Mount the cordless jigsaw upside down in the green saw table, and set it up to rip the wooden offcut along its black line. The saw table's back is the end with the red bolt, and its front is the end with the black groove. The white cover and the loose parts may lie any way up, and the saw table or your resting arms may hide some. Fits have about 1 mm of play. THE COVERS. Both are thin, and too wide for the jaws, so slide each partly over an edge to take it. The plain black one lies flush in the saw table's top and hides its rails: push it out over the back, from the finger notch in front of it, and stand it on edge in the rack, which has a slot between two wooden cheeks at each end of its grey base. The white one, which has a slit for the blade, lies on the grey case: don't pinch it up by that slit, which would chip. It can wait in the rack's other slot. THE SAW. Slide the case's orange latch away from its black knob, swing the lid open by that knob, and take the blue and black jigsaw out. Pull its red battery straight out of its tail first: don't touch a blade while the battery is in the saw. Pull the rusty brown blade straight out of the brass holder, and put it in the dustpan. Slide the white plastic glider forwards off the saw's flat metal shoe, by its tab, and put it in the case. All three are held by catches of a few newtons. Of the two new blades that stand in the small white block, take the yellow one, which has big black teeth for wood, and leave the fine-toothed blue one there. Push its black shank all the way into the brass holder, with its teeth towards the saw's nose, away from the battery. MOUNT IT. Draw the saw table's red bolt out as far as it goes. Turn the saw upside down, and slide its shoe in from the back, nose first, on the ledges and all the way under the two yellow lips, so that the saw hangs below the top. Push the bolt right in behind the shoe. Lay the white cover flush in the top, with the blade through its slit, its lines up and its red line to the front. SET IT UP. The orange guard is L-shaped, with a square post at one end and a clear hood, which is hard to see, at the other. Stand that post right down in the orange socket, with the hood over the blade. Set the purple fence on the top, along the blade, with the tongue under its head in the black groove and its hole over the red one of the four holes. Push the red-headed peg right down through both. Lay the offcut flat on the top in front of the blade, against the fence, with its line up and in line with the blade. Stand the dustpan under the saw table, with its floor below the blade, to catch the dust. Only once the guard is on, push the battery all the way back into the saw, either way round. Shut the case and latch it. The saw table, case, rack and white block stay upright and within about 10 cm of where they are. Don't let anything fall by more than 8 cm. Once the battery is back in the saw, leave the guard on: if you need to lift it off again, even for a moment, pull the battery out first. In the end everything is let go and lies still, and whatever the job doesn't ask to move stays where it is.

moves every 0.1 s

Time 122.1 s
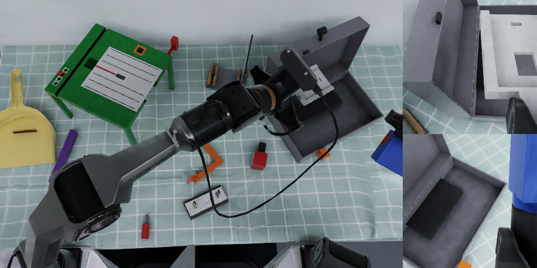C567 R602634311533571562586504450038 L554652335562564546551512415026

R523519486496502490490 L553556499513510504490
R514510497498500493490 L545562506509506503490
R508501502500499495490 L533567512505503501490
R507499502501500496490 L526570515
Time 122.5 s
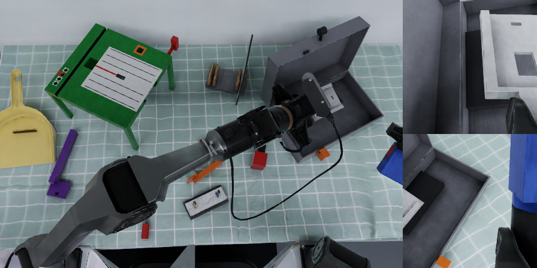C567 R605637308536571560586499449038 L567673337563562546543521412026

R507499502500500497490 L518563511
R507500502500500497490 L512556509
R505501502 L507544505
R504501502 L504539503
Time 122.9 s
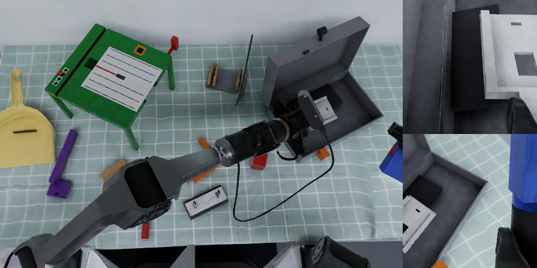C567 R606637309538570561586498449038 L571691338564561546543522412026

R503502501 L502532502
R502501500 L501528501
L500518501
L500510501
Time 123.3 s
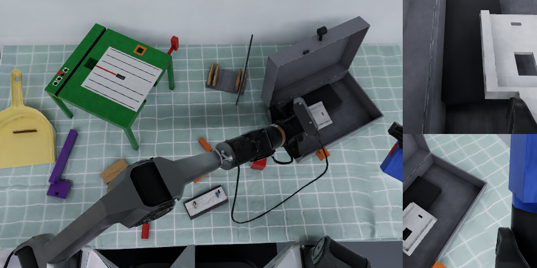C567 R607637309538569561586497449038 L571699339564561547543522413026

L500505501
L500504500
L500504500500500500518
L500504500500500500518
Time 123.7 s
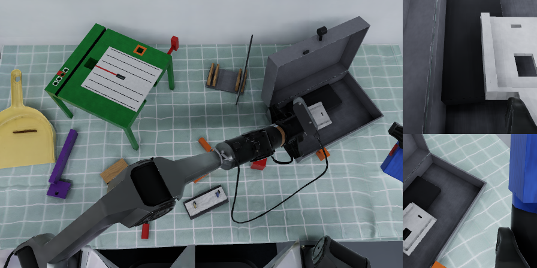C567 R607637309538569561586497449038 L571699339564561547543522413027

L499504500500500501515
L499504500
L499505500
L499504500
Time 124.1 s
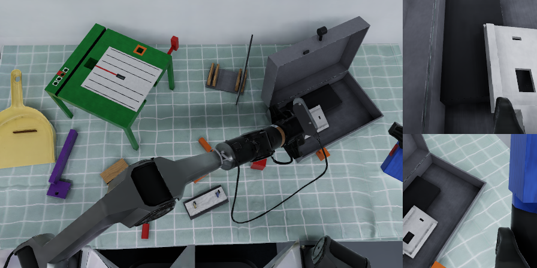C567 R607637309538569561586497449038 L571699339564561547543522413042

hold
hold
hold
hold
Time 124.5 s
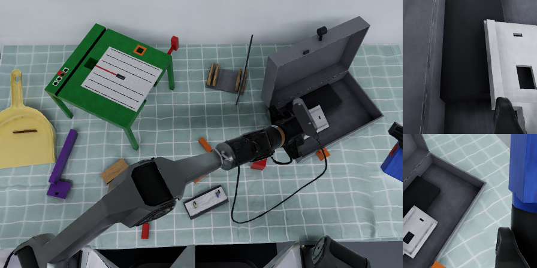C567 R607637309538569561586497449038 L571700339564561547543522413042

hold
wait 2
L495488495499499499510
L491477490499499499510
R492509508500498506490 L475461496493493496505
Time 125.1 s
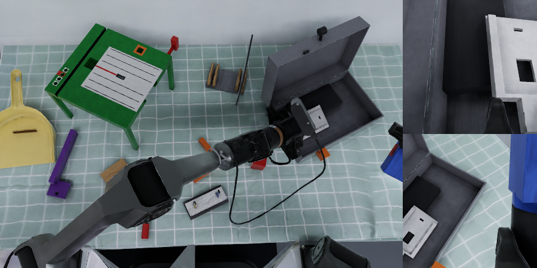C567 R607637309538570561586497449038 L568698338562563547544521413052

R483518517500497513490 L463447505488486492500
R467532528500496524490 L451442507482481489500
R455542537499495532490 L443444508478478487500
R444547539498496538490 L438449501476478486500
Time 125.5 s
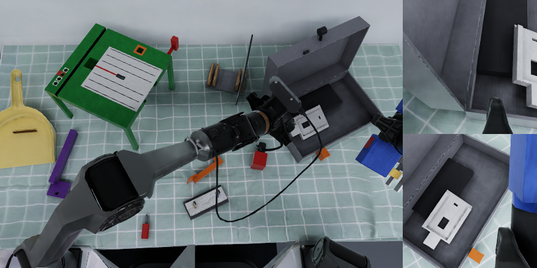C567 R598647317518578560587516453038 L554680339560564548562502421052

R438547538497498541490 L437453493476478486500
R433546534494501544490 L437457484475480485500
R430542530492504545490 L438459478474480484500
R428540524489507545490 L438467477473481483500
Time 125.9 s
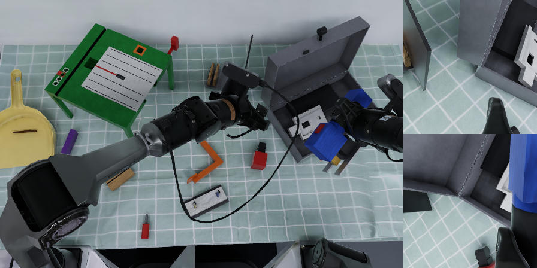C567 R577662327481583552572548449038 L533665335559567545576472441052

R427538520486509545490 L437473478472481482500
R429536515483513544490 L445484486476484483500
R431534511480515543490 L455491492480487485500
R434531508477519540490 L475496496488492491500
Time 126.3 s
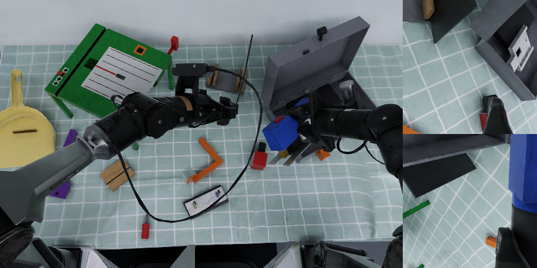C567 R556675332451577541539561431038 L516659331563567539577446467052

R437529506475521538490 L489498497494496495500
R437516508474525534490 L497498497
R436505509473527531490 L498499496
R442491509477525525490 L499499496
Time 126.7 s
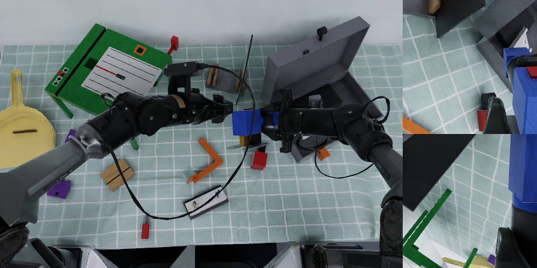C567 R537682335438570536501546411038 L515659331564566539577443471052

R450482509482522520490 L499499497
R468483507490515513490 L499498498
R482488503494508508490
R491491500498503506490
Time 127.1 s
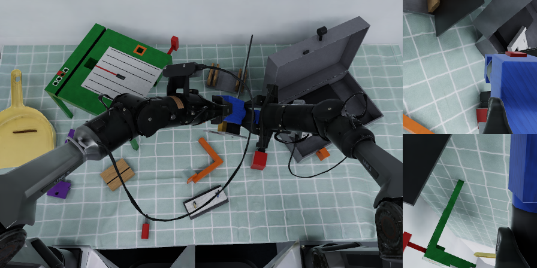C567 R528680337437568538483536408038 L514659330564566539577443471052

R493492499499501505490
R494492499499501504490
R494492499499501504490
R495493499499501504490
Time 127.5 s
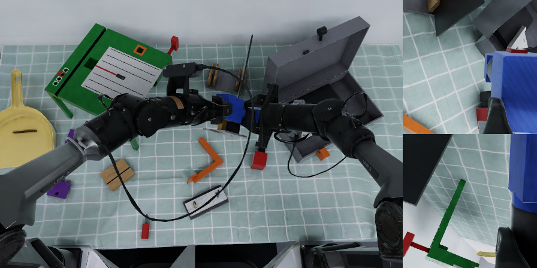C567 R528679337437567538481535408038 L514659330564566539577443471052

R496494499500500503490
R496495498
R497497498
R498499498
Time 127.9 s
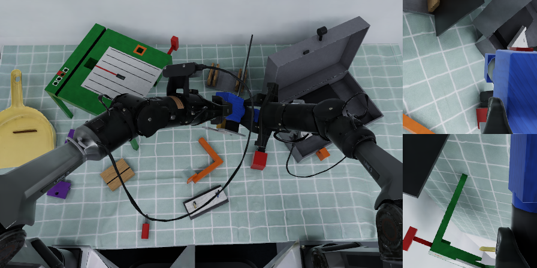C567 R527678337435566539480534408038 L514659330564566539577443471052

R499500499
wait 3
L505506504500501500500
L510512508500502499500
L513515509
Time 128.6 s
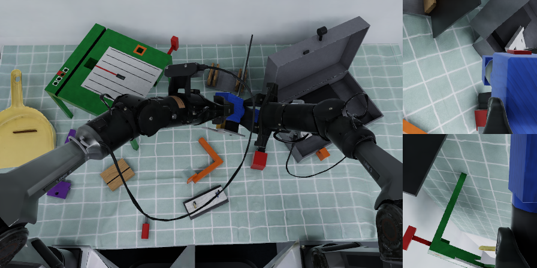C567 R527678337435566538480534408038 L516660331565565538576442469052

L514516509
L513514508
L513512508
L513512507
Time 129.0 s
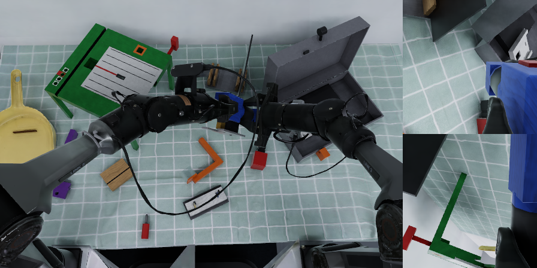C567 R527678337435566538480534408038 L518663334565565538576442470052

L514512506
L511509503
L508506501
L506504500
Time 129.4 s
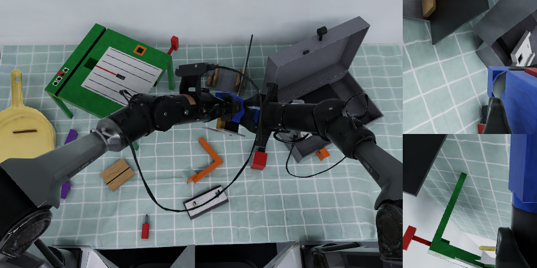C567 R527678337435566538480534408038 L520665335565565539576442470052

L505503499
L505504499500501500460
L505504499500501500460
L504504499500501500462
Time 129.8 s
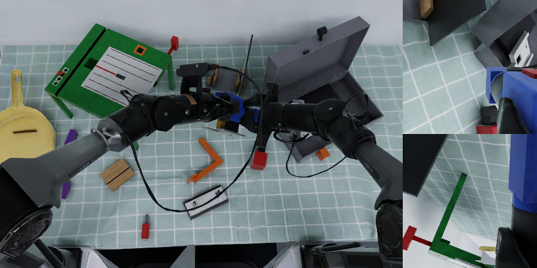C567 R527678337435566539480534408038 L521665335566565539575442469038

L503504499499501500463
L502504499499501500463
L502503499
R498500499 L501503498
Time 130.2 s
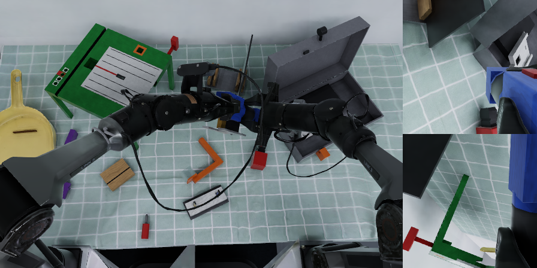C567 R527678337436566539480535408038 L521665336566564539575442469038

R498500498 L501503498
R498500498 L501503498
R498500498 L501502498
R498499498 L500502498
R498500498 L500502498
R498500499 L500502498
R498500499 L500502498
R498499499 L500502498
R498499499 L500502498
R498499499 L500502499
R498499499
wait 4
R499499499500500501517
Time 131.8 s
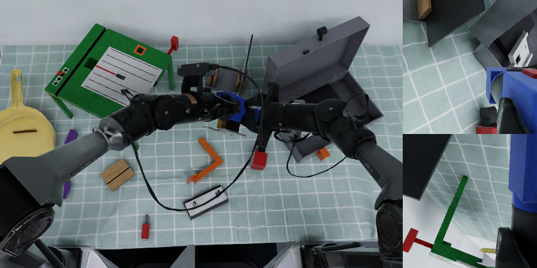C567 R527678337436566539480534408039 L521666336566564538575442469038

R499499499500500501517
R499499499500499501515
R502501502 L500495502
R510494497 L500495502
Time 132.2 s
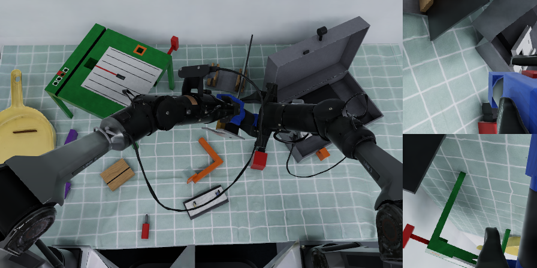C567 R527678337435566538481535408054 L521667335566566536575442469038

R518487493499502500500 L500495502
R524481490 L500495502
R529481489499502498500 L500494502
R524490494500502497500 L500493503
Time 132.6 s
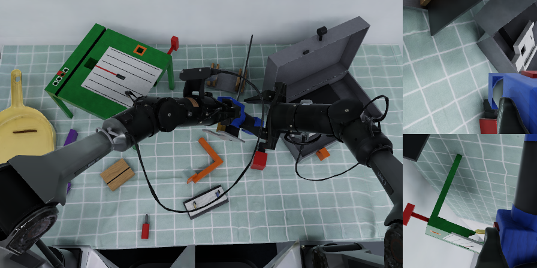C567 R529669332431563536482533407054 L522669334566567535576442469038

R521502500500503495500 L499491505503499498490
R518510506500504494500 L498489506503498498490
R518512508500505494500 L498490506503498499490
R518512508501505494500 L498491505
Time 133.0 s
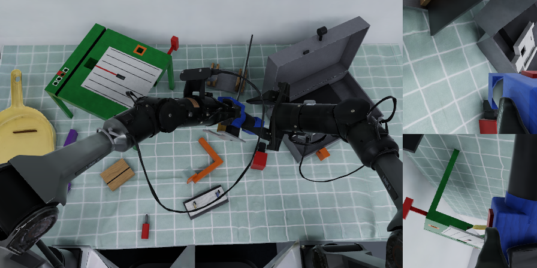C567 R529667331430562535482532407054 L522669334565567536576442470038

R518512508501504494500 L498491504
R515511507501504495500 L499492503
R510509504501503496500 L499494503
R506508502500502497500 L500496502
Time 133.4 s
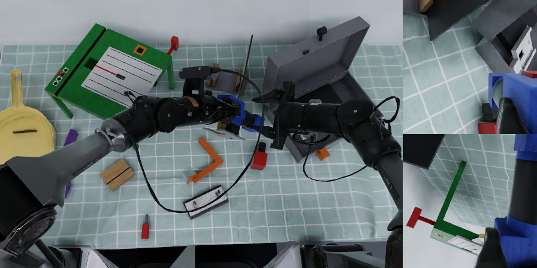C567 R533669333434565538480534408054 L522667335566566537575442469038

R503506500
R501503499
R499502499
hold
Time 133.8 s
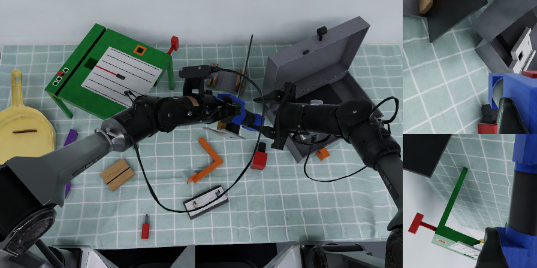C567 R534670333435566539480535408054 L522667335566566538576442469038

hold
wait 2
R499495491505497497500 L486499503498502501490
R498490483511493494500 L473497506497503502490
R500482471521489488500 L454488504496508501490
